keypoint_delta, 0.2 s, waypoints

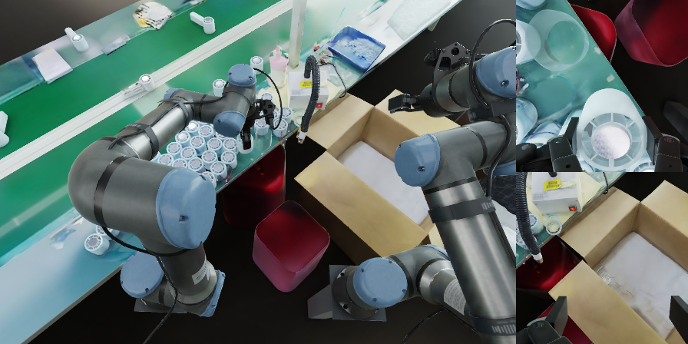R 381 591 497, 0 87 49, 100 2 -4, 87. L -46 890 611, 0 100 0, 14 0 -99, 57. Camera 1019, 0 88 48, 100 0 0

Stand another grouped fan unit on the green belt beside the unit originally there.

L489497533495500540503500460
